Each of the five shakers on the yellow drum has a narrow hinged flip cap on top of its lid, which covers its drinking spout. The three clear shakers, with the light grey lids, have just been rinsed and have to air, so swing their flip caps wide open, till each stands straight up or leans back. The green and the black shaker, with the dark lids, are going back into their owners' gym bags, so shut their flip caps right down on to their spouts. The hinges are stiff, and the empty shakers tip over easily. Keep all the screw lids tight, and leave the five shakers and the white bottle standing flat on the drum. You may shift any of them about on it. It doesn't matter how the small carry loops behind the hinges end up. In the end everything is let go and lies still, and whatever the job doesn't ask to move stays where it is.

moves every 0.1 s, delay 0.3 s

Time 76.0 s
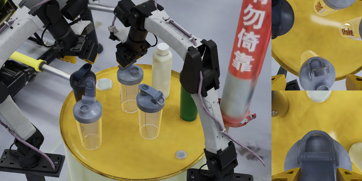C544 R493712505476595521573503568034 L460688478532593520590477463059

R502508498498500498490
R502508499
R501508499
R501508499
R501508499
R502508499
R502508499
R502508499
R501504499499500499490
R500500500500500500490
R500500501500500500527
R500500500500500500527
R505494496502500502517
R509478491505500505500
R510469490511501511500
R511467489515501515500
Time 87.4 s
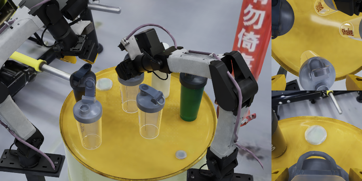C544 R491717508446560558573499568059 L460688478532593520590477463059

R500464496505499510500
R500464496505499510500
R500468497504499509500
R500479498503500506500
R499490499501500503500
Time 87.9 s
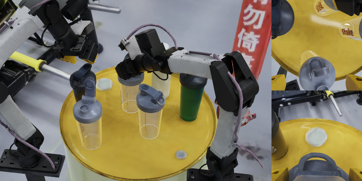C544 R490715508444558559573500569059 L460688478532593520590477463059

R499497500
hold
hold
hold
R500499500500500500466
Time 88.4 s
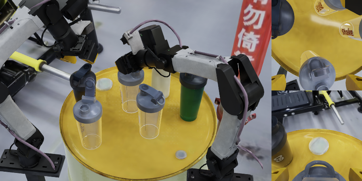C544 R490708508440552561572503569059 L460688478532593520590477463059

R500499500500500500466
R500499501500500500484
R500499500500500500494
R500505501498500498494
R499510501496500496494
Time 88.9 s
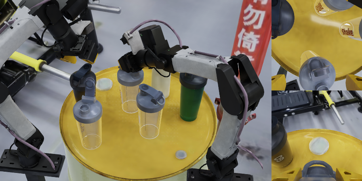C544 R490708508440552561572503569033 L460688478532593520590477463059

R499510501496500497504
R498510503493500493500
R496510504490500490500
R495510507487500487500
R494510508486500486500
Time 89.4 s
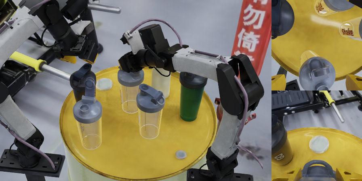C544 R491708507441555559572504569033 L460688478532593520590477463059

R494510509486500485500
R494511509487500485500
R494511509487500485500
R493511508487500485500
R492511508489499486500
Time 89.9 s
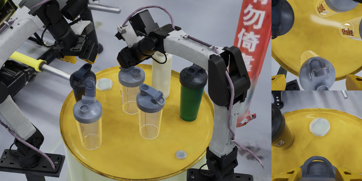C544 R490709508452575546573505568033 L460688478532593520590477463059

R492511508490499487500
R493511507491499488500
R493511507493499488500
R493511506495499490500
R494510506496499492500
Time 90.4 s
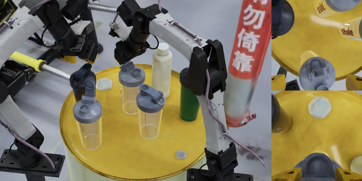C544 R490711508467590529574506567033 L460688478532593520590477463059

R495510505498499494500
R496509505500499496500
R497509504501499497500
R497509503501499496500
R497509503500499496500
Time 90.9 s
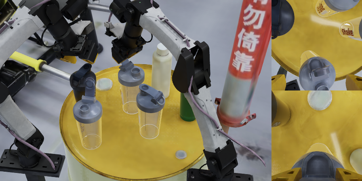C544 R489711509475595521574505567033 L460688478532593520590477463059

R498509503500499497500
R500509502
R501509501
R501509501
R501509501
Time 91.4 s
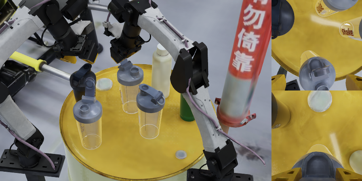C544 R488711510475594522574504567033 L460688478532593520590477463059

R502509501
R502508500
R503508500499500497500
R503508500499500497500
R503508499499500497500
R504508499498500497500
